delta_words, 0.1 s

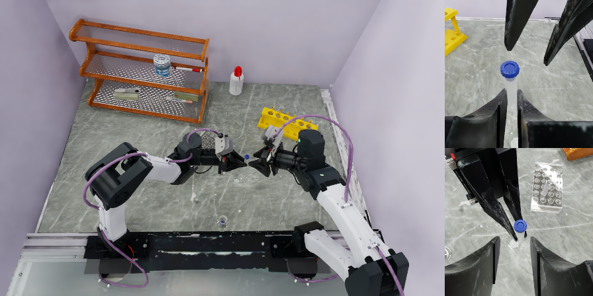R 143 746 405, -83 36 43, 46 -1 89, 33. L 120 802 421, 100 0 3, 3 -1 -100, 10. Camera 948, 5 86 51, 100 -6 0

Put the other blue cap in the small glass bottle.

R left 17 down 9 away 14 cw 1 tipright 1 open 1 L up 1 near 1 tipaway 0 close 10
